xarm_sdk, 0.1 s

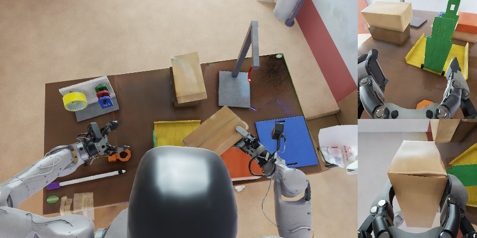R 403 -193 273, 70 69 -16, -8 -15 -99, 75. L 384 234 171, 53 -84 -6, -85 -53 0, 99. Camera 74 -3 1224, 35 2 -93, 10 -99 1
right.set_servo_cartesian([403.4, -193.5, 272.9, -99.2, -3.0, -44.9])
right.set_gripper_position(531)
left.set_servo_cartesian([383.6, 234.3, 170.6, 178.7, -86.8, -56.5])
left.set_gripper_position(699)

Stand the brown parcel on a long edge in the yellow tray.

right.set_servo_cartesian([422.7, -169.8, 281.3, -104.0, -3.9, -38.3])
right.set_gripper_position(247)
left.set_servo_cartesian([383.8, 234.2, 170.9, 179.2, -86.8, -57.1])
left.set_gripper_position(705)
